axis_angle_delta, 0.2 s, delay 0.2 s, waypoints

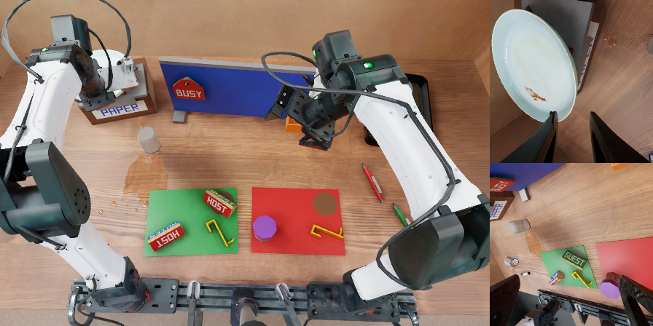R 318 -89 241, 17 46 -87, -30 -82 -49, 94. L 446 355 188, 44 22 -87, -77 -41 -50, 32. Camera -47 1 799, 45 0 -89, 1 -100 1

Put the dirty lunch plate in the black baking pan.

right position: 0.0 0.0 0.2; rotation: -0.61 -0.50 -0.61 0.3; gripper: 9.5
left position: 1.5 1.5 -5.0; rotation: -0.04 0.23 -0.97 1.9; gripper: 3.2
